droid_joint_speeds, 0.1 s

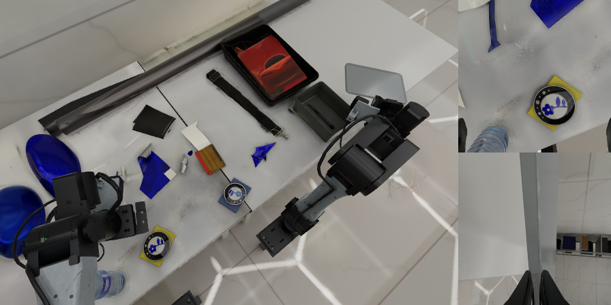R joints -88 101 51 29 -38 -99, 122 -690 147, 64 -71 -29, 14 -26 95, 8. L joints -19 75 77 -74 0 7, 254 141 205, 28 -10 -95, -43 -90 -4, 98. Camera 9 0 810, 35 -26 -90, -60 -80 0

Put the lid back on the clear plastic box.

[0.91, -0.77, -0.74, 0.07, 1.63, 0.40, 1.00, 0.39, -0.07, 0.10, 0.01, 0.04, 0.01, 0.00]
